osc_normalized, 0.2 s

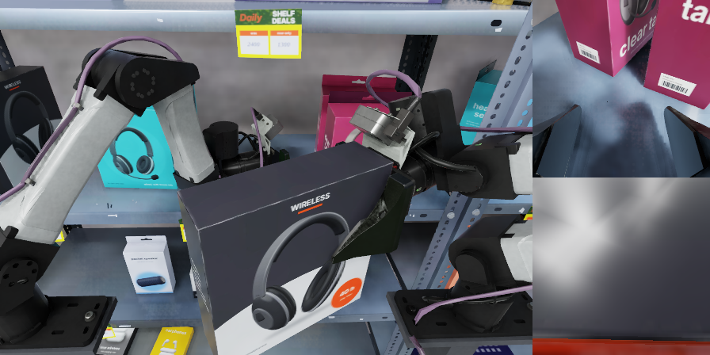R 26 -89 155, -46 89 -8, 89 46 -2, 62. L 382 -93 33, 42 -91 -3, -91 -42 -1, 86. Camera -256 -4 424, 84 -3 -55, -3 -100 1

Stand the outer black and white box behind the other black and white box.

[0.000, 0.000, 0.000, 0.000, 0.000, 0.000, 0.53, -0.230, 0.195, -0.013, 0.095, 0.087, -0.042, -1.00]
